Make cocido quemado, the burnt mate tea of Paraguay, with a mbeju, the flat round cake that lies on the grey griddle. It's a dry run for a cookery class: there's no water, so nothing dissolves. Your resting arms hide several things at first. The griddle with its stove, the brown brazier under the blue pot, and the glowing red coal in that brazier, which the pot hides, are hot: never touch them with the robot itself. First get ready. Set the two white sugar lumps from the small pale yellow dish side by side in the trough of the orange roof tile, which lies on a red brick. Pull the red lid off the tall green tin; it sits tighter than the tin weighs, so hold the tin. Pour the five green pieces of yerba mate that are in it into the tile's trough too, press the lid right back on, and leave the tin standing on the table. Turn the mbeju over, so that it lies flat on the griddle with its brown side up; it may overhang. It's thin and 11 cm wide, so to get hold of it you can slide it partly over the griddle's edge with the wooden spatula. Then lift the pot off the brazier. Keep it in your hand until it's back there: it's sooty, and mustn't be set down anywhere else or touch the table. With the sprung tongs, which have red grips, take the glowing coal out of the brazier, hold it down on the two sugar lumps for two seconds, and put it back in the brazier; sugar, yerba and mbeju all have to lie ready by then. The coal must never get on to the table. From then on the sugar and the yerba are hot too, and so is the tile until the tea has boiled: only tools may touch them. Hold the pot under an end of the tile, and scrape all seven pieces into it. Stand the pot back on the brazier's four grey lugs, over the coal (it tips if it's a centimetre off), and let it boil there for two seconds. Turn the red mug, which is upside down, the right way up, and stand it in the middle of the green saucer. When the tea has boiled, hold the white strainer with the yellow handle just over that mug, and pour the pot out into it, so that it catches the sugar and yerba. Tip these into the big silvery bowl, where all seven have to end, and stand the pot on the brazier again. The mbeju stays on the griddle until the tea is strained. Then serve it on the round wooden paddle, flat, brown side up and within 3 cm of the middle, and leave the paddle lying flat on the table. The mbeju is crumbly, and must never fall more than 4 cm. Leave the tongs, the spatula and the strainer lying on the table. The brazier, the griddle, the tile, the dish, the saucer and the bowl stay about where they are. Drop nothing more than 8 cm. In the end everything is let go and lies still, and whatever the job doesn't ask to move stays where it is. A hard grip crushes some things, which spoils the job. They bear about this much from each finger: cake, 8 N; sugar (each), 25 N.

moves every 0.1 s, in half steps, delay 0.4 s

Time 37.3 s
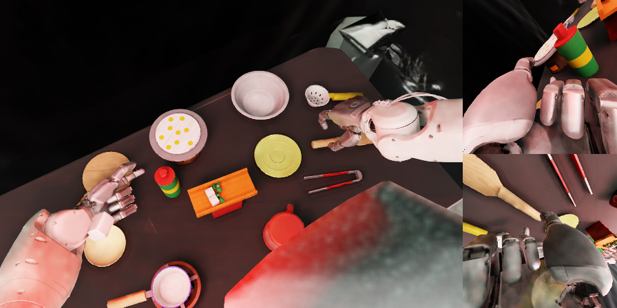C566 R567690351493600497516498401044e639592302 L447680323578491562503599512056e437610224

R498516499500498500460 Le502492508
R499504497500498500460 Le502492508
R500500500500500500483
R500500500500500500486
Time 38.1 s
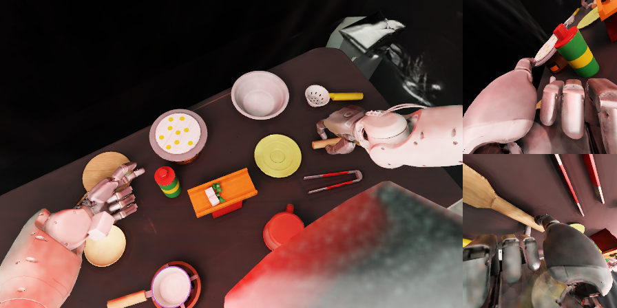C566 R567699350493600497516498401017e635595305 L447680323578490562503599512054e437609224

hold
hold
R500474500 L500500500500500500494
R500450500 L500500500500500500494
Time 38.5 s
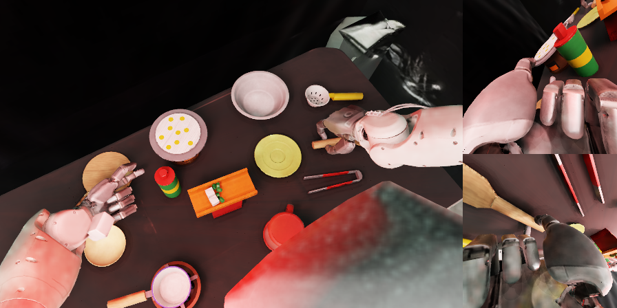C566 R567699350493600497516498401017e635595305 L447680323578491562502599512054e437609225

R477430507506502513490
R454422508513502526490
R431416510515502537490 L500500500500500500494
R414414512516504544490 L500500500500500500494
R402418512512500547490
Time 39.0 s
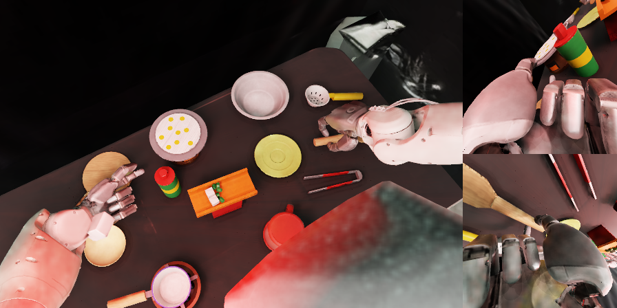C566 R566692350491600497516499401017e638593303 L447680323578491562503599512048e437609225

R400424513510498546490 Le501490510
R394428514508496546490 L500500500500500500494e501490510
R391432515503492546490 L502500501500502500494
R389436516500490547490
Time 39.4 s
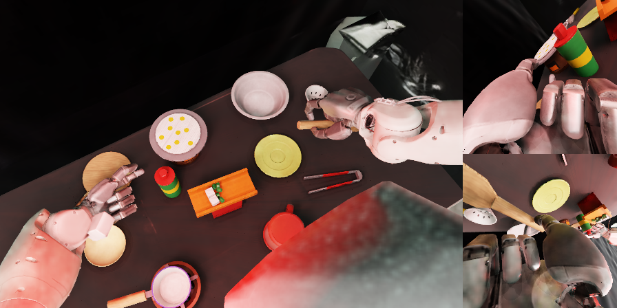C566 R550674353463593508513514402017e640592301 L447680323578491562503599512042e437608225

R385440514499490548490
R382446514494488550490
R381450516488488551490
R384456515484486555490
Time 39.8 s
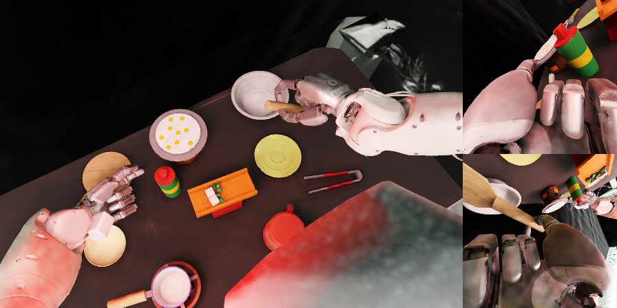C566 R527658356433574510510522403017e632594307 L447680323578490562503599512036e437608226

R387462515479484560490
R407474512474486556490
R425484509470488552490 Le500490507
R448492506474492540490 Le500488507
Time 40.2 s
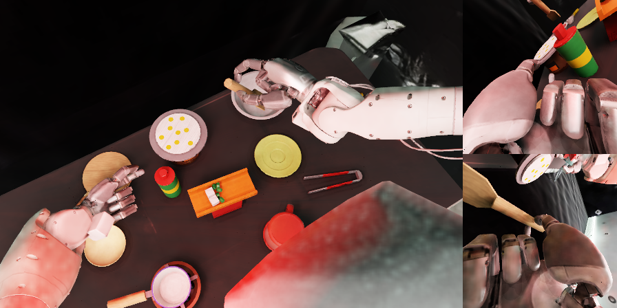C566 R503646361410543500510520403017e617602313 L447680323578490562503599512036e437608226

R464496502479494532490
R483498502488496516490e476534486
R494502499e496518491
hold
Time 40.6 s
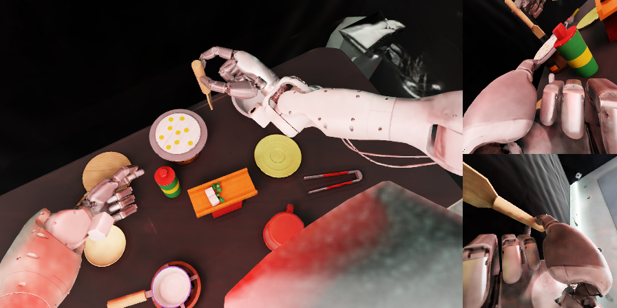C566 R485640364401503487513506401017e600616314 L447680323578490562503599512036e437607227

hold
hold
hold
R498512499499502497490 L500498500500500500494
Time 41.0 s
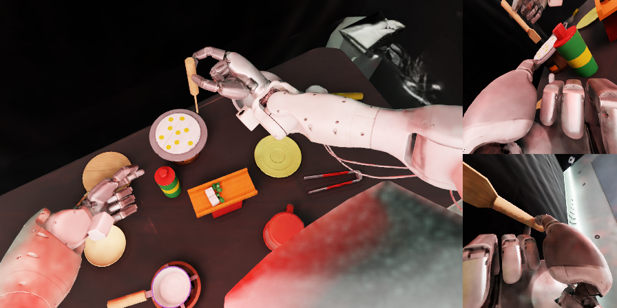C566 R482640365401492485515500401017e595622311 L447680323578491562503599512036e437607227

R497524501500504496490 L500498500500500500494
R497530498
R496530495
R487520487e489526484 L498500499499498502494
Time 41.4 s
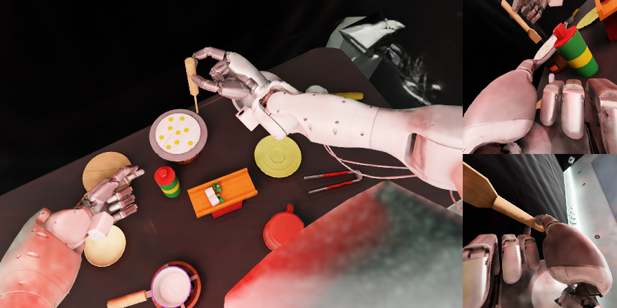C566 R482640364401492485515500401017e594622311 L447680323578490561503599512034e437606227

R479508481e489526484 L500500500499498502494
R474504478 L500500500
R472500477
R472500477
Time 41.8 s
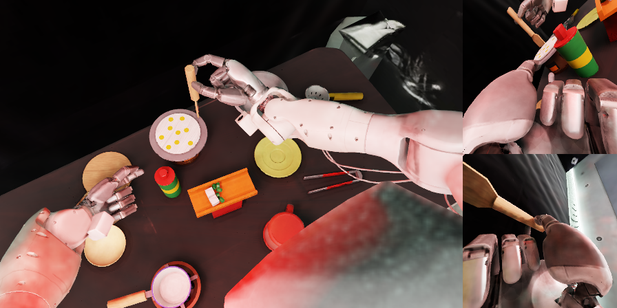C566 R481646364401494487513500401017e592624310 L447680323578491562503599512028e437606227

R474500478
R472500477
R472500477e485518486 Le504494509
R477492480e491516488 Le505494512
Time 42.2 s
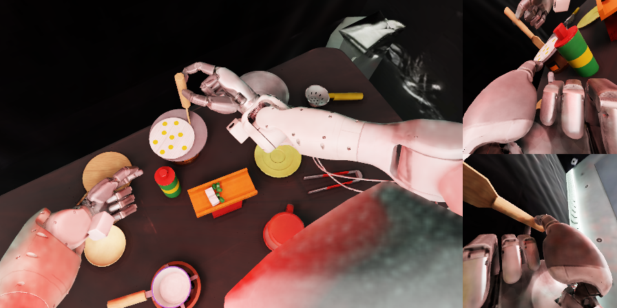C566 R475647359401494487513500401017e590628308 L447680323578491562502599512023e437606227

R484488484
R495468497
R504452505
R507468509
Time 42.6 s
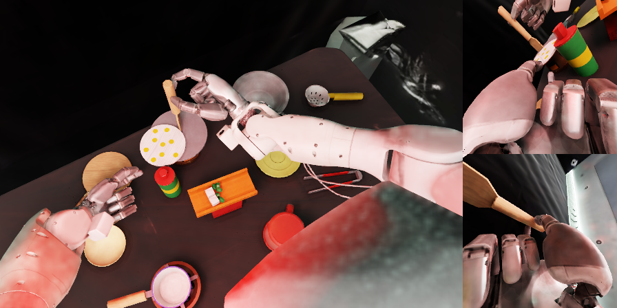C566 R470646355401494487513500401017e587629307 L447680323578491562502599511023e437605228

R504492505
hold
hold
R517500498503492488490 L507500504501496498500
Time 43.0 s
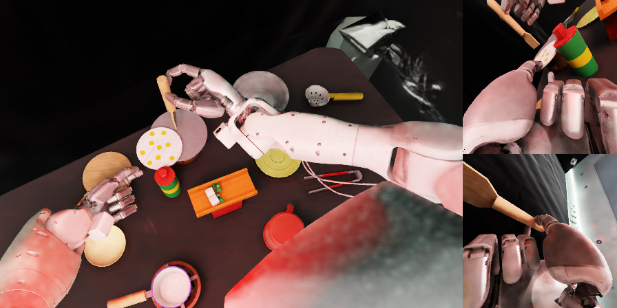C566 R469640354401494486514500401017e589628308 L447680323578491562502599511023e437605228

R536502498504486477490 L513500505501490498500
R570510504507484465490 L515500514500492500500
R592520501510482455490 L516500524
R613530506513484454490 L518500529
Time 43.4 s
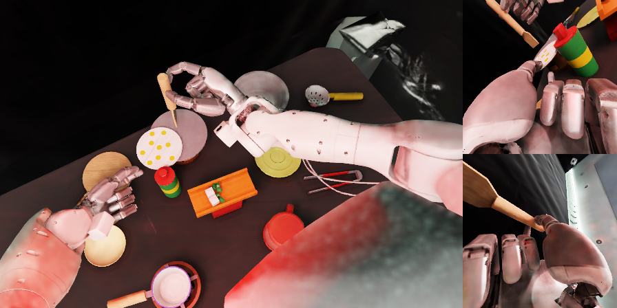C566 R469639353401496485515500401017e591626309 L448680323577491563502599512023e437605228

R619538503515486455490 L518502529
R621544504516490456490 L519502527
R619546503517492459490 L520502528
R616550501516494461490 L511500516
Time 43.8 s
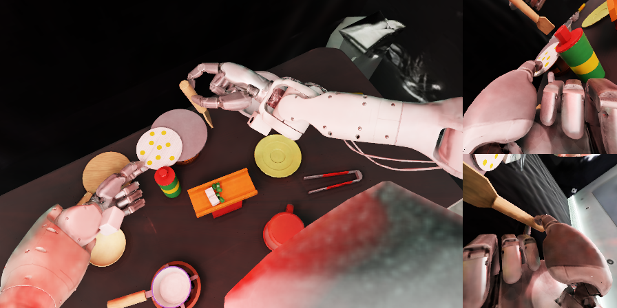C566 R485643353407524473528499404017e607616312 L451680327575490566502599512023e438604229

R616554501516496461490 L504500505
R613558502516498461490
R611560500517500459490
R608564498517500459490
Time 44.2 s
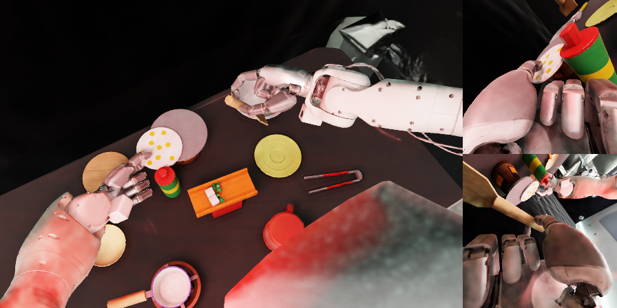C566 R509653352422555470536501407017e624605309 L455680332575490566502599512023e441606233

R605566499517500459490
R603570498516502456490
R600572499516504456490
R592574498515506458490
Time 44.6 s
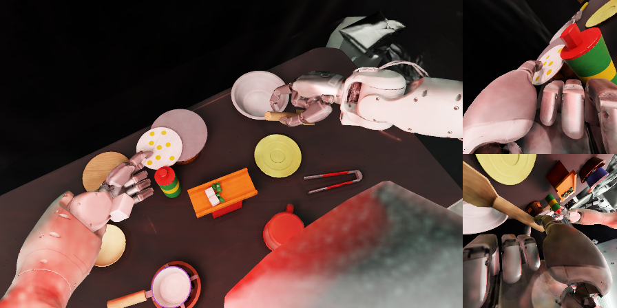C566 R533665352443579477538501408017e636599303 L455679333575490566502599512023e441606234

R583574498515506458490
R562560497511504465490
R546544497508504475490
R523522497504502489490
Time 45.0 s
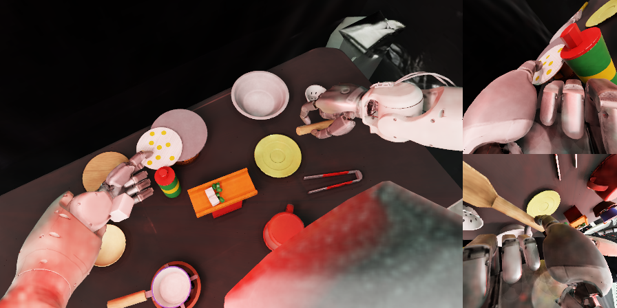C566 R554681351472595489537501407017e641597299 L455680333575490566502599512023e441606234

R505506499
hold
hold
hold
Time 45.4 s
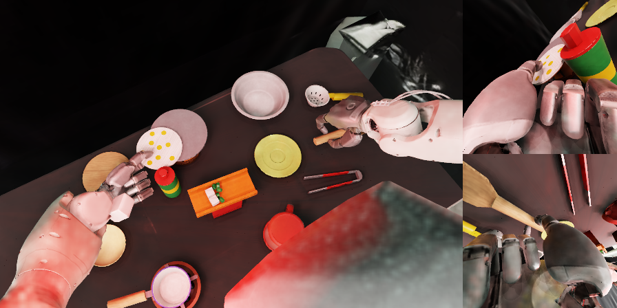C566 R566692351493600498534500406017e642598298 L455680333575490566502599512023e441606234

L500500500500500500486
L500500500500500500486
hold
hold
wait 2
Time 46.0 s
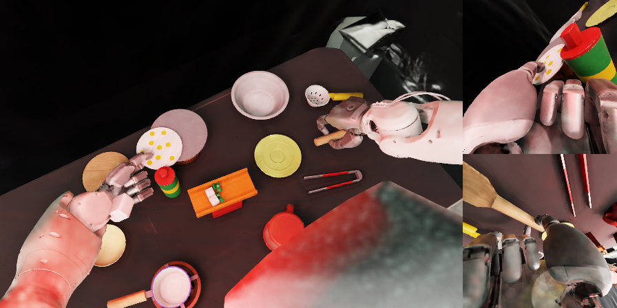C566 R567692351494600498534500406017e642598298 L455680333575491566502599512010e441606234

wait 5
L500500500500500500527
L500500500500500500527
L500500500500500500515
hold
hold
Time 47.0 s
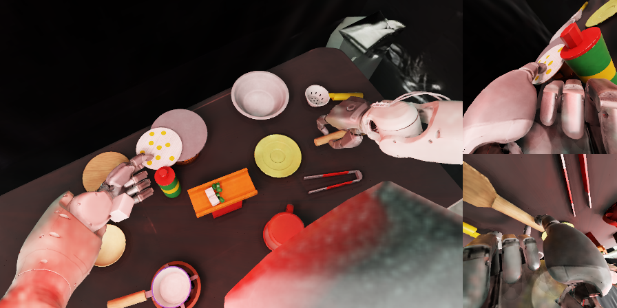C566 R567692351494600498534500406017e642598298 L455680333575491566502599512012e441606234

hold
hold
hold
hold
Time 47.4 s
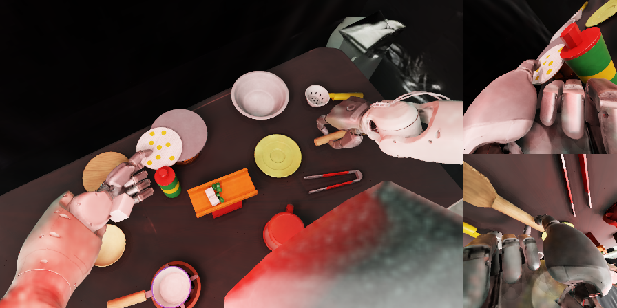C566 R567692351494600498534500406017e642598298 L455680333575491566502599512032e441606234

hold
hold
L500500500500500500494
L500500500500500500494
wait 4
L500500500500500500494
L500500500500500500494
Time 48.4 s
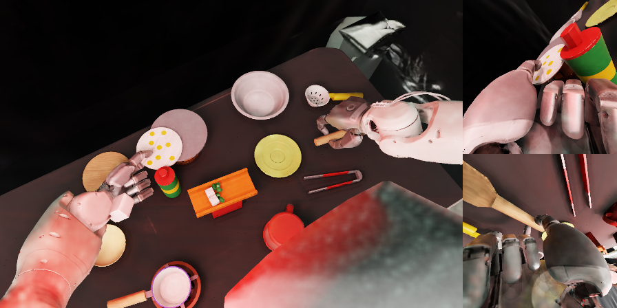C566 R567692351494600498534500406017e642598298 L455680333575491566502599512028e441606234

hold
hold
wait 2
L500500500500500500487
L500500500500500500487
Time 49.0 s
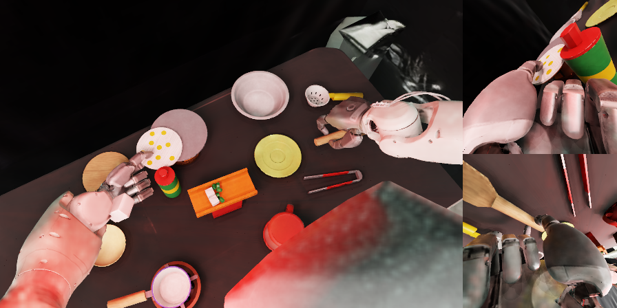C566 R567692351494600498534500406017e642598298 L455680333575491566502599512022e441606234

hold
hold
hold
hold
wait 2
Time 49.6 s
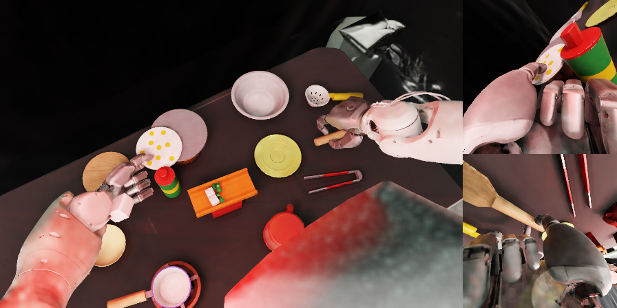C566 R567692351494600498534500406017e642598298 L455680333575491566502599512005e441606234

hold
hold
hold
L500500500500500500529
L500500500500500500529
L500500500500500500515
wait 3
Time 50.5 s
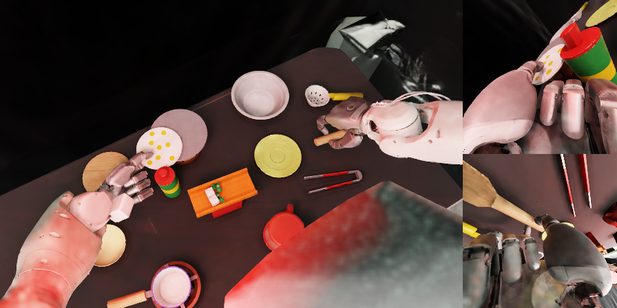C566 R567692351494600498534500406017e642598298 L455680333575491566502599512024e441606234

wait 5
L500500500500500500490
L500500500500500500490
L500500500500500500495
hold
